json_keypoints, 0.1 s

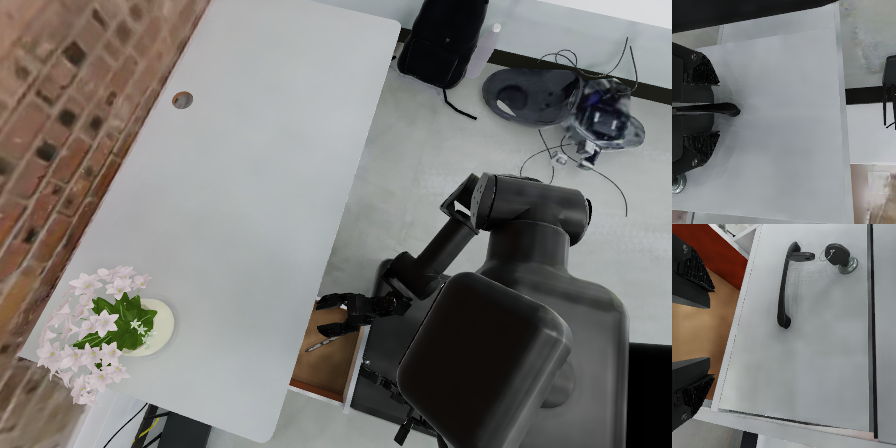R 287 17 -220, 78 38 -50, 37 -92 -12, 46. L 105 137 -371, 92 -16 -35, 34 -6 94, 9. Camera 237 10 778, 8 -28 -96, -96 -29 0
{"right": {"points": [193.5, -27.7, -160.4, 275.1, 47.7, -216.3, 299.2, -12.7, -224.2]}, "left": {"points": [-6.0, 155.8, -329.6, 109.9, 135.8, -357.6, 99.8, 137.6, -385.0]}}

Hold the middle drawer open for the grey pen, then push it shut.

{"right": {"points": [193.5, -27.0, -160.1, 275.3, 48.5, -215.8, 299.5, -12.4, -223.7]}, "left": {"points": [-2.5, 155.5, -329.8, 111.6, 135.7, -362.9, 104.6, 136.9, -381.6]}}
